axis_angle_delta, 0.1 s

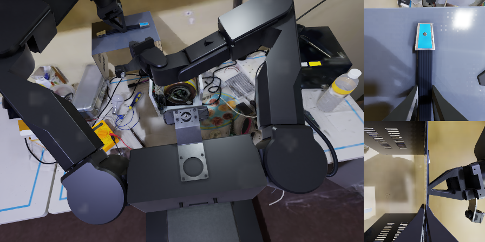R 535 137 319, 86 52 0, 2 -3 100, 1. L 615 169 333, 5 -23 -97, -99 -17 -1, 18. Base. Camera -26 1 697, 54 2 -84, -10 -99 -9

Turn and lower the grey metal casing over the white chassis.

right position: 0.2 -1.5 0.4; rotation: 0.04 -0.01 1.00 5.1; gripper: 0.0
left position: -0.1 -0.8 0.5; rotation: 0.06 -0.06 1.00 5.6; gripper: 0.0
base: 0.0 0.0 0.0
